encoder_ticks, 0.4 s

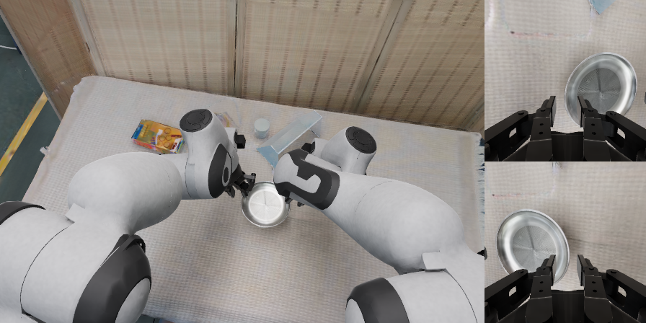R joints 9 6 2 -140 28 146 -55, 481 -127 132, 1 27 -96, -4 -96 -27, 27. L joints -8 11 -12 -133 -24 147 -43, 490 27 132, -1 -27 -96, -5 -96 27, 27. Camera 27 -3 1116, 49 2 -87, 8 -100 2
2147,2113,2071,454,2363,3713,1421,27,1952,2175,1907,530,1779,3723,1556,27

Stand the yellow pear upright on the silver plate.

2131,1999,2047,405,2220,3649,1513,70,1986,2153,1957,537,1849,3676,1569,72
